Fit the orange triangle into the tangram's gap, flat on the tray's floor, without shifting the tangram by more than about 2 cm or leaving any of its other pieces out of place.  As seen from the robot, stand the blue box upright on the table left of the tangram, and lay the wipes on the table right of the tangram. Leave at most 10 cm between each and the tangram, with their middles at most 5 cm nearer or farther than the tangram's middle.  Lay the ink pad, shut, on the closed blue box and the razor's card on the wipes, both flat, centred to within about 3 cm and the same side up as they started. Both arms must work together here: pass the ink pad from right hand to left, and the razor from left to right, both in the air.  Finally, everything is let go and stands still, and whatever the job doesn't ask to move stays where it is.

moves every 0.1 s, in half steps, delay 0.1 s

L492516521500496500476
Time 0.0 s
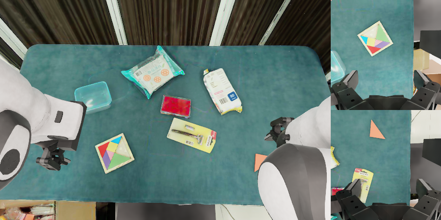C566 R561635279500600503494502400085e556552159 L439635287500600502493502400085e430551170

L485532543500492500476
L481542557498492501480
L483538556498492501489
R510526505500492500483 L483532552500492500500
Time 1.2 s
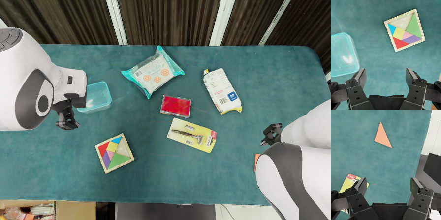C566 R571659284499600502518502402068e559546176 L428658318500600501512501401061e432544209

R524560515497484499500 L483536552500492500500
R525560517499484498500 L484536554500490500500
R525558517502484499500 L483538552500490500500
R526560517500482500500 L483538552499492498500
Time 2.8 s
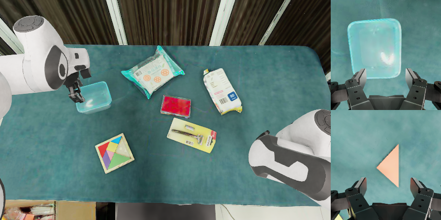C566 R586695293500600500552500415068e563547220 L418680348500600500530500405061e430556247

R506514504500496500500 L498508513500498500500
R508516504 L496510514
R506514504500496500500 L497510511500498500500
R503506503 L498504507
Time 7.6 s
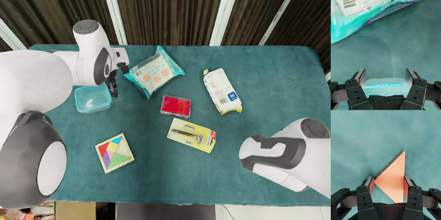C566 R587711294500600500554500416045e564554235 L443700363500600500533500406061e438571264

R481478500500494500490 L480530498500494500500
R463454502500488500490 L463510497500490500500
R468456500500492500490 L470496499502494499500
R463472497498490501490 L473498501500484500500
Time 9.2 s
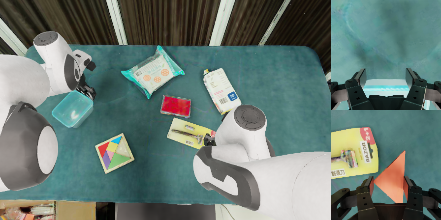C566 R541698297500600500589500454045e553549224 L410705357500600500589499455061e432572265

R435498502500480500490 L461498458500468500500
R434498505499480498490 L465498451501468502500
R436498504499480498490 L468500447501468502500
R435498502500482500490 L475500437500470500500
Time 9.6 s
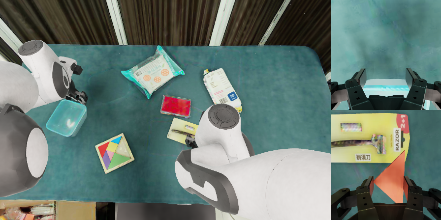C566 R526698298500600500595500469045e549550225 L402705348500600500598500478061e431568262

R436498504500482500490 L478498434500470500500
R436498504499480498490 L482496432502472499500
R434498505499480498490 L488498430503472501500
R434498505499480498490 L491500429500472500500
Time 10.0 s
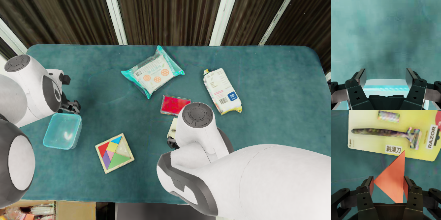C566 R512698299500600500599500483045e545551228 L398704334501600500600499500061e431563256

R436498504500480500490 L494500430500474500500
R436498504500480500490 L497498440500476500500
R436498504499480498490 L498496444501478502500
R436498504499480498490 L500480475501488502500
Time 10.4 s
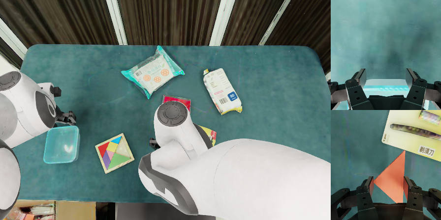C566 R498698299499600500600501499045e541554231 L396705321500600499598500519061e431558250

R435500507499480498490 L499462504
R445502505499482498490 L499440504
R453502505499484498490 L501434485
R461500504501486497490 L505438475
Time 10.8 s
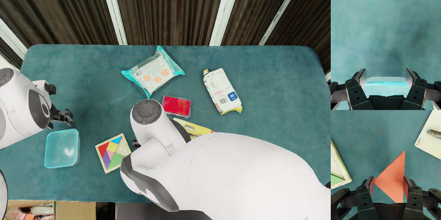C566 R483699300499600499599501514045e536557235 L396692320500600500598500520061e430553241

R453502505501484497490 L510458459
R441504505501482497490 L512474441
R433506507500480500490 L514482426
R437506508499480498490 L512478429
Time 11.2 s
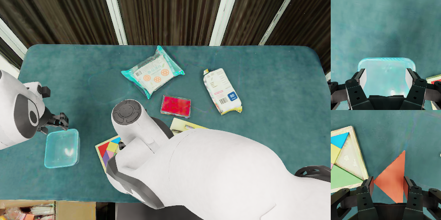C566 R472700301499600500596501527045e533560238 L398687310500600500598500520061e428548229

R446504507499482498490 L511482437
R451504506501484497490 L510486448
R463502504502488499490 L507490458
R485500505501494497490 L505494475
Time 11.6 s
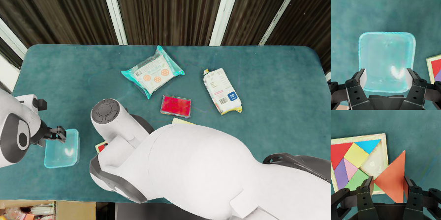C566 R461702301499600500593501538045e528564241 L400684299500600500598500520061e425545216

R489500504499494498490 L504494480
R487502504499494498490 L504494480
R482504502500494500490 L505494475
R488502502 L504494480
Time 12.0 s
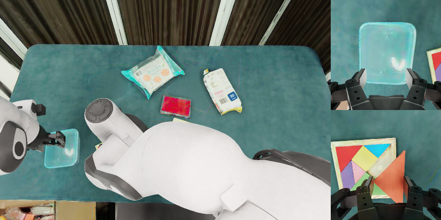C566 R457703302499600499591501541045e527566243 L401683295500600500598500520061e424544211

R492500503501496497490 L503496484
R491500503 L506496485
R491502503501496497490 L503494484
R491500503 L503494482
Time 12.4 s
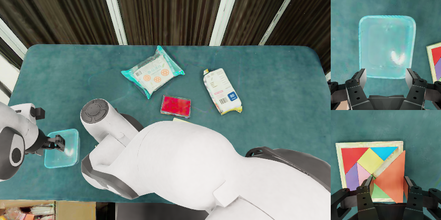C566 R455704302499600499590501544045e525568244 L401682293500600500598500520061e423544207

L503496489
L503500495
R503496503
R503496503
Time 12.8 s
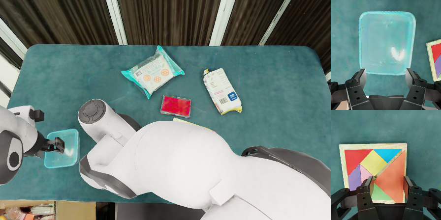C566 R454704302499600499590501544045e525568244 L402682291500600500598500520061e423544204

R503498501
hold
hold
hold
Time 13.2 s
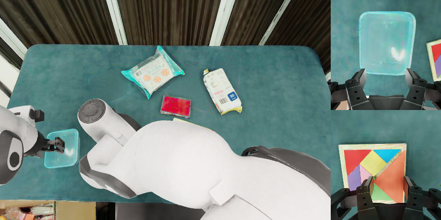C566 R454704302500600499590501544045e525568244 L402682291500600500598500520061e423544204

hold
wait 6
R500504500
R500510500500498500490
R500512500
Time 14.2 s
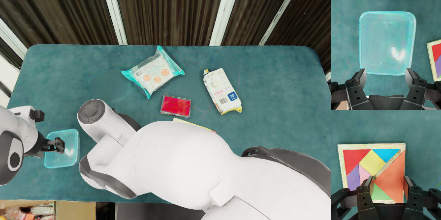C566 R455704302500600499590500545045e525568244 L402682291500600500598500520061e423544204

R499514503
R499514503
R499512503
R497514503
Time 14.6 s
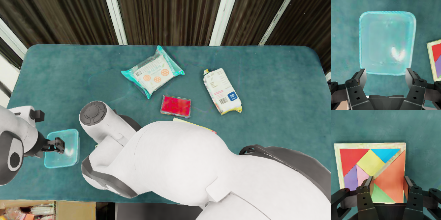C566 R455707302500600499589500545045e524570245 L402682291500600500598500520061e423544204

R497514503
R496514501
R498510501
R499508503
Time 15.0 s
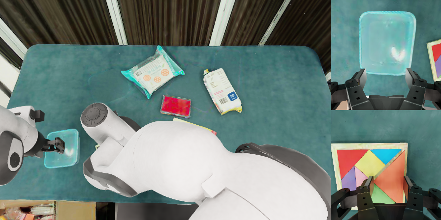C566 R455709302500600499589500545045e523571246 L402682291500600500598500520061e423544204

R499508503
R499510503
R500500500
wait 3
R500500500500500500516
R500500500500500500516
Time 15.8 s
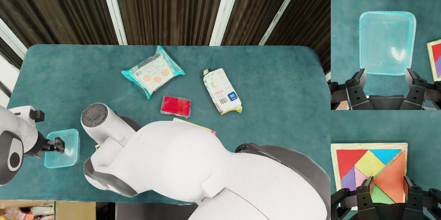C566 R455709302500600500589500545045e523571246 L402682291500600500598500520061e423544204

R500500500500500500516
R500500500500500500510
R497504499
R496508499
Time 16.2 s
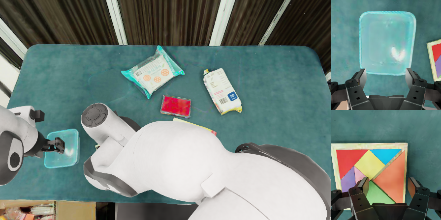C566 R455709302500600499589500545061e523571246 L402682291500600500598500520061e423544204

R492506496
R489504497
R487500498
R489502497
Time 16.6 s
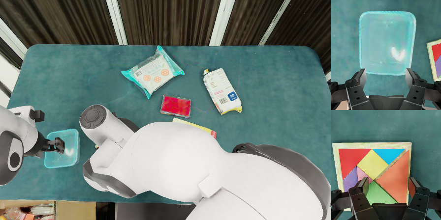C566 R453710301500600500589500545061e523571246 L402682291500600500598500520061e423544204

R489502497
R489502497
R492502501
R498502501
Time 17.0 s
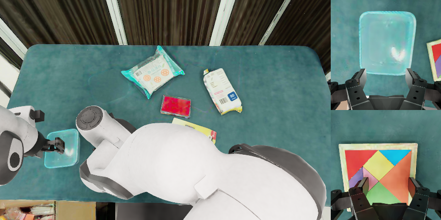C566 R451710300500600500589500545061e522571245 L402682291500600500598500520061e423544204

R501480502
R503456503
R505430503
R508424499
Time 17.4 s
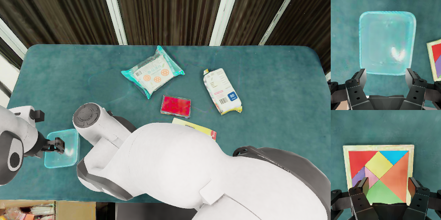C566 R452699302501600500589499545061e524568243 L402682291500600500598500520061e423544204

R503456497
R501490496
R499512496
R498506501
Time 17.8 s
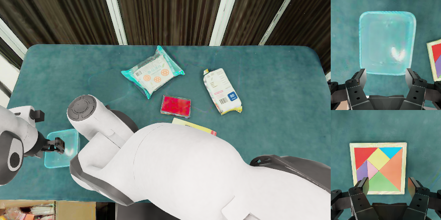C566 R453696301501600500589500545061e526565240 L402682291500600500598500520061e423544204

hold
hold
hold
hold
R525496513500500500475
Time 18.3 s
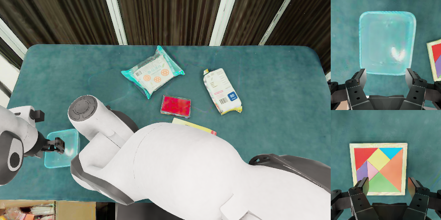C566 R452696301500600500589500545061e527564241 L402682291500600500598500520061e423544204

R551494527500500500475
R568490534500498500479 L526502508502514499500
R562492530501498502488 L554506516504528499500
R555492526 L572510521504532499500
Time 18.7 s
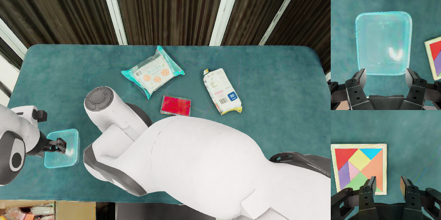C566 R464695308501600500589500546036e532563241 L407682293500600501600500509061e424544205

R558492529 L565510519504530499500
R561492531 L559510520504530499500
R560492529500498500500 L561510520504532499500
R559492527 L564510521502532499500
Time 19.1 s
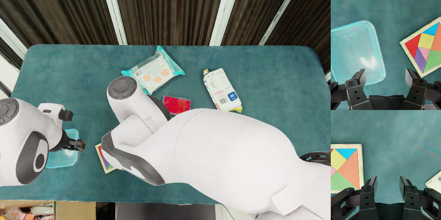C566 R479693315501600500589500546036e537561241 L422684297501600504598500482061e426544209

R560492529 L562510522502530499500
R560492529 L562510522504530499500
R558492529500498500500 L562510522504530499500
R558490529 L563510519503532497500
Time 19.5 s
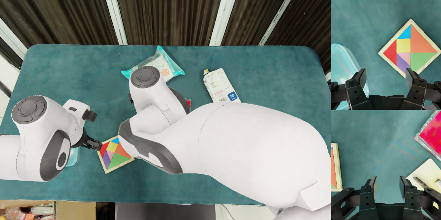C566 R490691321501600500588500547036e541559241 L434685301502600506593501462061e428544213

R560492529 L564510523503532497500
R560492529498498501500 L563510524503530497500
R560492529 L562512522502530499500
R559490531 L564510521501532497500
